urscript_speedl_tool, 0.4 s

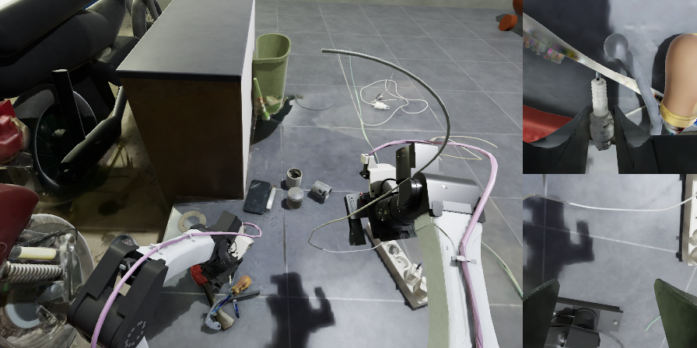R 257 533 309, -8 90 42, 99 1 16, 87. L -104 806 308, 11 99 11, 79 -2 -62, 20. Camera 821, 2 74 68, 100 -3 0

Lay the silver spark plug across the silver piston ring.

speedl(in_tool([0.000, 0.000, 0.000, 0.00, 0.00, 0.00]), a=5) # right
rq_move(0) # right
speedl(in_tool([0.025, 0.006, -0.129, 0.00, 0.04, 0.02]), a=5) # left
rq_move(255) # left
